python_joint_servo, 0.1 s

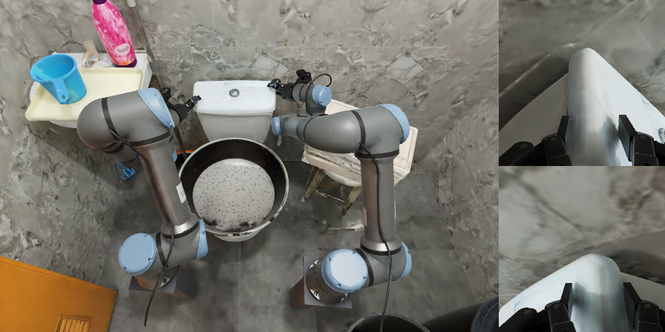R joints -72 -135 -90 13 113 48, 805 -78 741, 62 61 -50, 0 -64 -77, 48. L joints -67 -129 -120 42 49 -37, 702 267 734, 87 -34 -34, 5 -64 77, 47. Camera -179 -32 1666, 51 3 -86, 7 -100 1
right.servo_j([-1.258, -2.361, -1.576, 0.225, 1.966, 0.831])
right.gripper.move(0.048)
left.servo_j([-1.168, -2.248, -2.093, 0.731, 0.856, -0.642])
left.gripper.move(0.047)

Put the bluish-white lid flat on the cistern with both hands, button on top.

right.servo_j([-1.261, -2.374, -1.576, 0.230, 1.961, 0.831])
right.gripper.move(0.012)
left.servo_j([-1.167, -2.262, -2.089, 0.737, 0.857, -0.642])
left.gripper.move(0.009)
